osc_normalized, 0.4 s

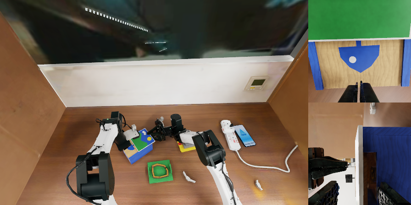R 437 118 81, -19 98 -8, 4 -7 -100, 39. L 351 251 111, 9 -14 -99, -86 -52 -1, 0. Camera -49 68 882, 69 2 -72, 0 -100 -3

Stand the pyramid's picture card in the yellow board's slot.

[0.002, 0.003, -0.001, 0.000, 0.000, 0.000, 0.09, 0.000, 0.000, 0.000, 0.000, 0.000, 0.000, 1.00]
